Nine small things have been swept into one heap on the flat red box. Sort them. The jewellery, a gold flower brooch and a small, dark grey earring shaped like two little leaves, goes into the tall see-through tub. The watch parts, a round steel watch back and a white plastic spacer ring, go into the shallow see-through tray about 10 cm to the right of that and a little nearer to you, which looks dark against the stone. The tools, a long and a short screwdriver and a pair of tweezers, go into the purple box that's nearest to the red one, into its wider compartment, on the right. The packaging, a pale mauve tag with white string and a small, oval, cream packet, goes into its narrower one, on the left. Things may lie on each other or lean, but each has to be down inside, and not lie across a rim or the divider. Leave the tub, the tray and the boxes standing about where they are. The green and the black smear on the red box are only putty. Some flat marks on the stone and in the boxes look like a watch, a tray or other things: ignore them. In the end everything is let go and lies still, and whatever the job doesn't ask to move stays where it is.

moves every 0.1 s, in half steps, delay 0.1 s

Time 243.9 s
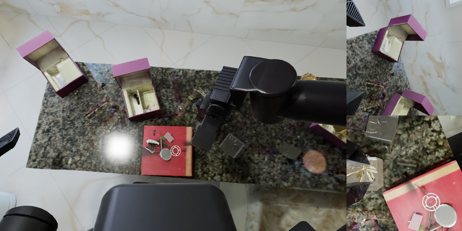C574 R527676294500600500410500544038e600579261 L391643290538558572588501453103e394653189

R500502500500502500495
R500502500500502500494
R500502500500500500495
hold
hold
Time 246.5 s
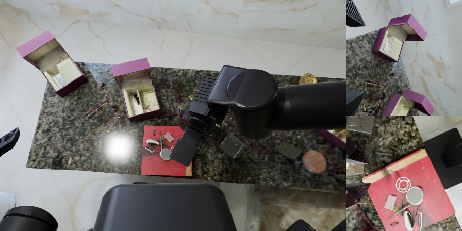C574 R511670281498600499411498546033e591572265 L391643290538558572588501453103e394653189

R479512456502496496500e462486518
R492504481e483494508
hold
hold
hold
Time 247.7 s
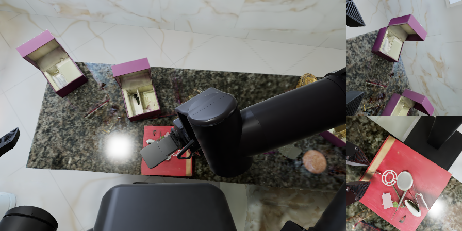C574 R511672276502600502460499592027e580578275 L391643290538558572588501453103e394653189

R483510488496542504500e470524517
R490514497500524502500e481490506
R494520501500510500500
R501524494
R501524494e496480498
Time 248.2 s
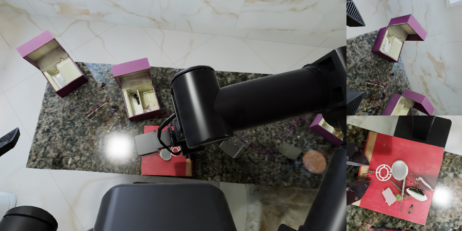C574 R508676274500600501478499598027e574585278 L391643290538558572588501453103e394653189

R502526496e496470496
R509518505
R504514502
R500510498e494472497
R500510498e491462495
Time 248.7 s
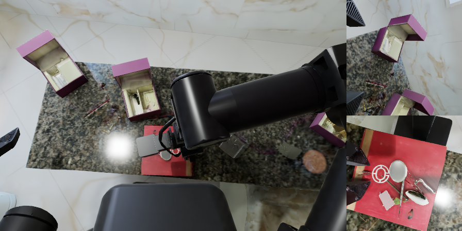C574 R507680273499600499478500598027e573582278 L391643290538558572588501453103e394653189

R509504505502500498472
R506502501500500498472
R502500500500500500482
R500500500500500500486
R500500500500500500486
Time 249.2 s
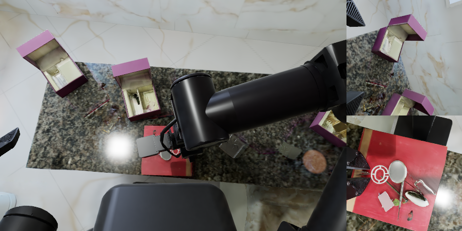C574 R508681273500600500478500598014e572577277 L391643290538558572588501453103e394653189

R500502500500500500486
R500496500
R500488500
R500478500
R500472502e499454486
R500482502e497456486
R505480506
R504476500
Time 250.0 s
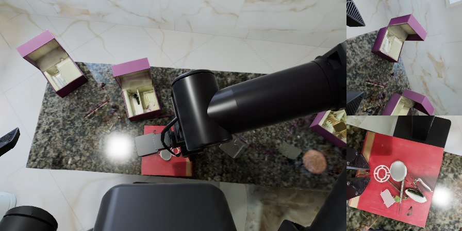C574 R508676273500600500478500598014e572570275 L391643290538558572588501453103e394653189

R500470502
R500468502e500464484
R500468500e500460482
R502470504
R500472502
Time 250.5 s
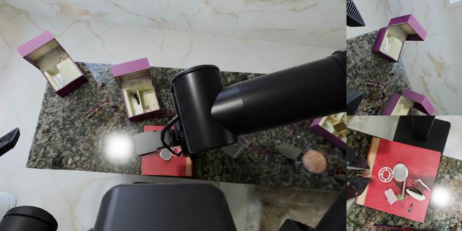C574 R508668273500600500478500598014e574564272 L391643290538558572588501453103e394653189

R500482502500454500490
R496492504500420502490
R503500488498426500490e532482476
R513502487500416496490e533476470
R515502494502446496490
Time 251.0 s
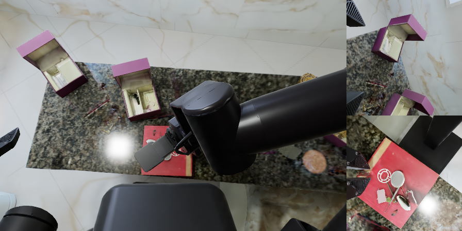C574 R506666274498600501430498572014e578561268 L391643290538558572588501453103e394653189

R515504494500438496490
R504500500500452500490
R512504499498492498490
hold
hold
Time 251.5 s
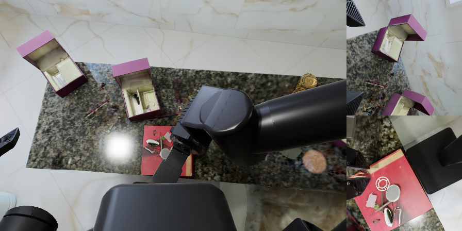C574 R508666273500600500414500551014e584561265 L391643290538558572588501453103e394653189

hold
R499498510498498502490e510508499
R501496532499496506490e532530499
R516498559497494508490e558556494
R546508574497494506490e573572486
R579522578500496500490e574576478
R593532562499500494490e562568475
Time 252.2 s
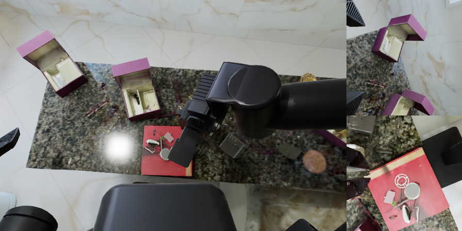C574 R517666289497600501410497544014e594570263 L391643290538558572588501453103e394653189

R572528537497502494490e540546482
R532516513e515520492
R506506501
hold
hold
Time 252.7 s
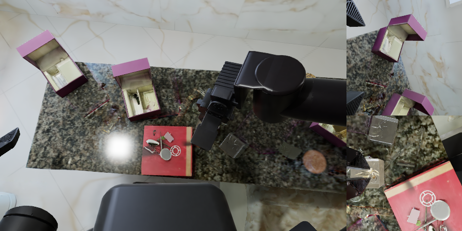C574 R526670293500600500411500545014e601578260 L391643290538558572588501453103e394653189

hold
R500508500
R500516500
R502520500
R502520500
R500522500
R500526498
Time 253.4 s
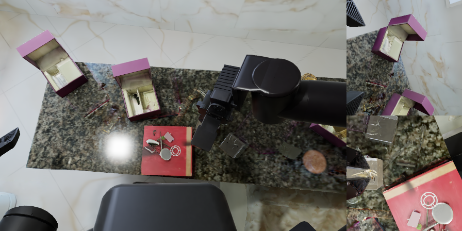C574 R526674294499600500411500545014e600579261 L391643290538558572588501453103e394653189

R500516498
R500510498
R498510500
R500508500500500500514
R500506498500500500505
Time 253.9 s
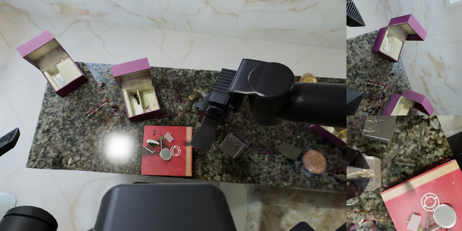C574 R526677294499600500411499545015e600581262 L391643290538558572588501453103e394653189

R502504498
hold
hold
hold
R500496500
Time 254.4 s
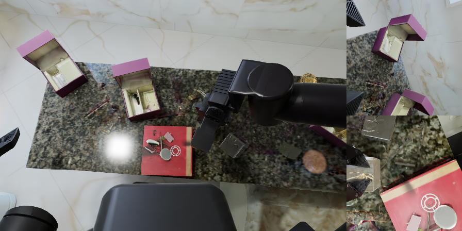C574 R526678293500600500411500545019e600581261 L391643290538558572588501453103e394653189

R500490500
R500482500
R498474500
R498470500
R498468502
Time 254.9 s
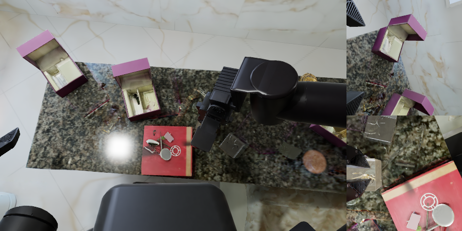C574 R526674293500600500411500545019e600579261 L391643290538558572588501453103e394653189

R498470502
R498470502502500500528
R498468500500500500528
R498478502500500500520
R500490504502500500508
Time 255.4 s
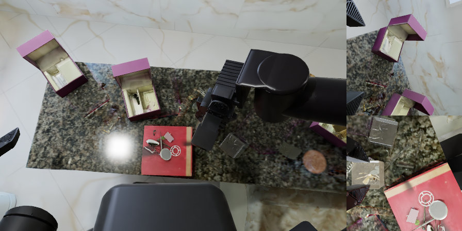C574 R526667293500600500410500545044e601577259 L391643290538558572588501453103e394653189

hold
hold
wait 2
R484498498500500502500e493494507
R446496484499498506500e470480521
R401494460497496508500e440462539
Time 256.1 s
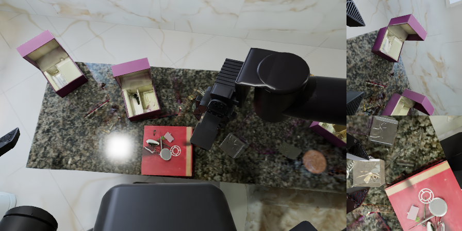C574 R521666292497600499411498545047e596574261 L391643290538558572588501453103e394653189

R383498442497496506500e413448548
R388506430e394442544
R414518427502498496500e387442534
R444526432503498492500e392448524
R472526449505498489500e409460512
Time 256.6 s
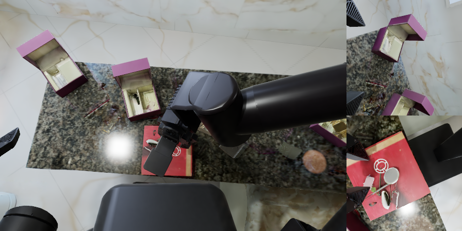C574 R497670275496600498411497546047e576563270 L391643290538558572588501453103e394653189

R489518469505498491500e440476506
R497508488e474492503
hold
hold
hold
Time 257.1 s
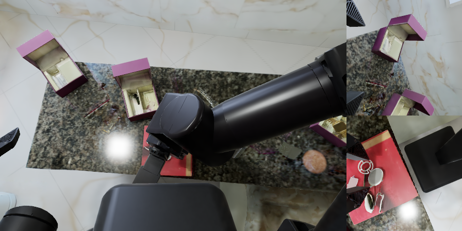C574 R496672271500600500411500545047e565560272 L391643290538558572588501453103e394653189

hold
R500500500500536500500
R500500500500570500500
R494498497500578500500
R491498495500578500500
R488498497500580502500e477560531
R486498498498580504500e479526514
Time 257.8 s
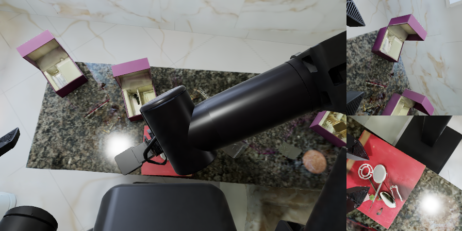C574 R497672271501600501462500593047e561566276 L391643290538558572588501453103e394653189

R488508497498550502500
R494516503502520500500
R498522496
R497522488
R499526490
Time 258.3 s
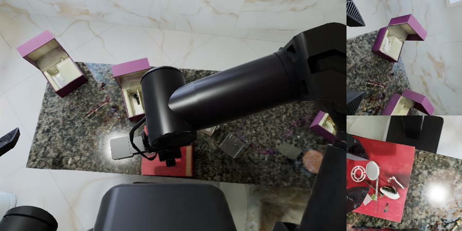C574 R495675270500600501483499599047e558570278 L391643290538558572588501453103e394653189

R501528494
R502524496
R500518496
R500510498498500500460
R500504500498500500460
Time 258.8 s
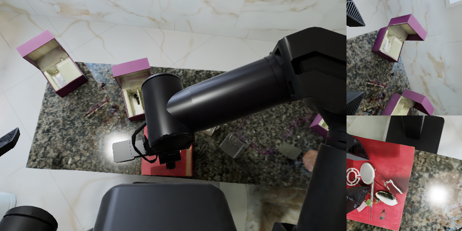C574 R495680270500600501483499598037e557572279 L391643290538558572588501453103e394653189

R500502500498502500463
R500502500500502500463
R500502500500502500463
R500494500
R500488500
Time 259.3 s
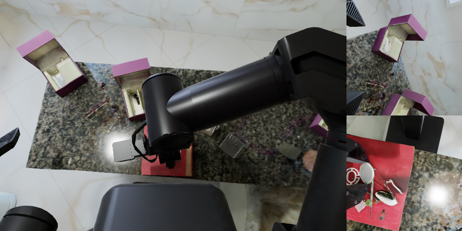C574 R495680269500600500483500599037e557572279 L391643290538558572588501453103e394653189

R500478500
R498472500
R498480502
R498480502
R500474500
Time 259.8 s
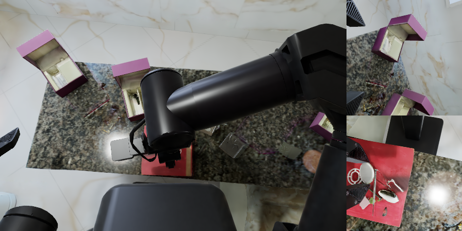C574 R495675269500600500483500599037e557569278 L391643290538558572588501453103e394653189

R498468500
R498468500
R500472502
R500484502500452500490
R498494500500406500490e531498493
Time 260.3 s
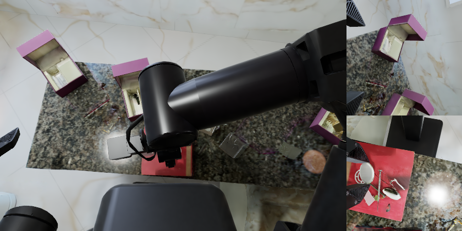C574 R495669271501600501474499597037e560565276 L391643290538558572588501453103e394653189

R497498486498380500490e544468477
R509496489500362498490e552450464
R525496487501392492490e541462471
R539498486503428488490e528474481
R533502490501470490490e513486491
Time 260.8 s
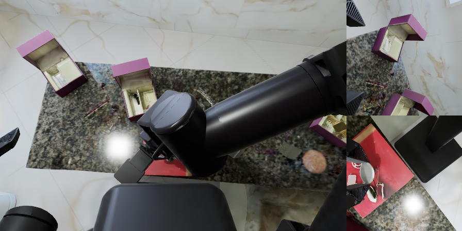C574 R493669270499600500418499557037e565563274 L391643290538558572588501453103e394653189

R512502499
hold
hold
hold
R503498506e508500497
R516496516500502502490e525502493
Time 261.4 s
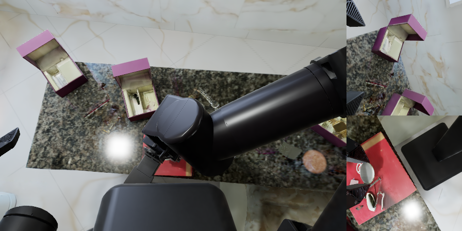C574 R495669270500600500416500555037e570562272 L391643290538558572588501453103e394653189

R533496529500504504490e553508486
R552496539500506504490e576514478
R571498541500508504490e591522468
R587502539500508504490e604528457
R600508530498508502490e607536444
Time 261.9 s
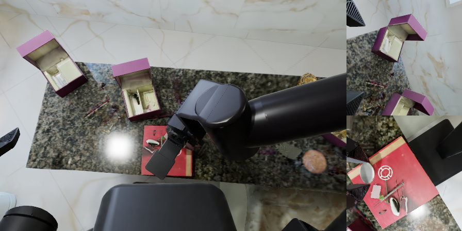C574 R509668280497600502418496558037e587566265 L391643290538558572588501453103e394653189

R609514519498508500490e606542434
R610520508498508500490e601548425
R608524494498508498490e590552418
R599528483498506498490e576552417
R584528473496504498490e560548423
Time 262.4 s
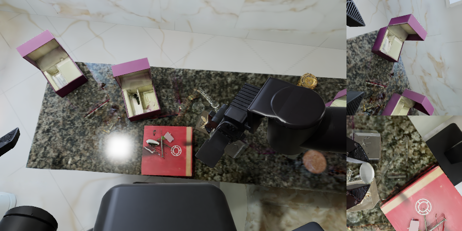C574 R537672282498600502421497561037e610577248 L391643290538558572588501453103e394653189

R567524473496504498490e545542433
R548520479e531534448
R527512485498502500490e517520470
R509504491e505508489
hold
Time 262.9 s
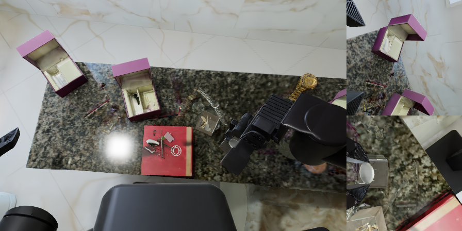C574 R548676278500600500422500563037e618585236 L391643290538558572588501453103e394653189

hold
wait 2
R500510500
R500520500
R500524498
R500524500
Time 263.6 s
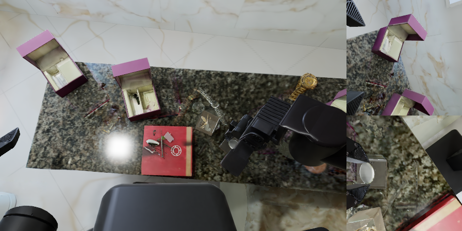C574 R548679278499600500422499563037e618585236 L391643290538558572588501453103e394653189

R500520500
R502518500
R500510500500500500514
R500504498500502500505
hold
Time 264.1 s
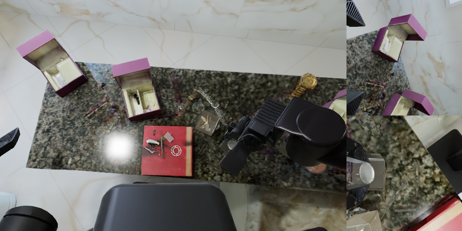C574 R548682278500600500423500563043e618586237 L391643290538558572588501453103e394653189

hold
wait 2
R500496500
R500490500
R500482500
R498476502
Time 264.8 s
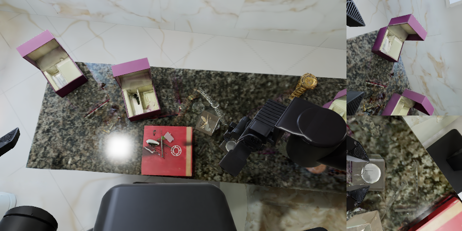C574 R549681278500600500423500564042e618586236 L391643290538558572588501453103e394653189

R498470504
R498468504
R498468504
R498468502
R500468502
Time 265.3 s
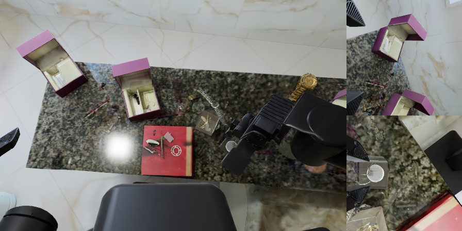C574 R548674278500600500423500564042e619585234 L391643290538558572588501453103e394653189

R500478502
R498490504
hold
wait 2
R492496503e495492511
R475494509e485480528
